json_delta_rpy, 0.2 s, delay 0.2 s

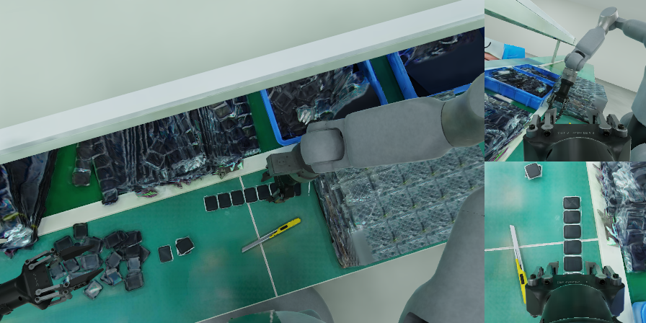R 354 -98 37, -1 36 -93, 100 0 -1, 47. L 249 261 283, 23 -96 -16, -91 -27 32, 51. Camera 145 5 1157, 25 -5 -97, -21 -98 0

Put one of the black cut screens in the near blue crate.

{"right": {"position": {"x": -0.3, "y": -0.1, "z": -0.4}, "rotation": {"roll": 0.1, "pitch": 0.1, "yaw": 0.1}, "grip": 0.47}, "left": {"grip": 0.51}}
